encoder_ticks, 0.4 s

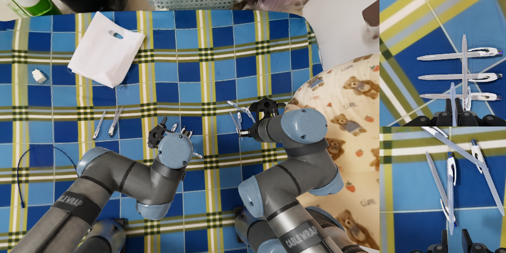R joints -69 -85 -135 -51 90 21, 386 -301 92, 0 0 -100, 0 -100 0, 21. L joints -117 -100 -122 -48 90 -85, 356 -21 75, 0 0 -100, 85 -53 0, 7. Camera 370 -43 718, 10 -4 -99, -7 -100 3
1261,1085,516,1468,3070,2283,21,722,912,657,1504,3071,1081,7

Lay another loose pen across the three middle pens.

1249,977,507,1526,3091,2270,21,806,865,617,1591,3071,1165,0
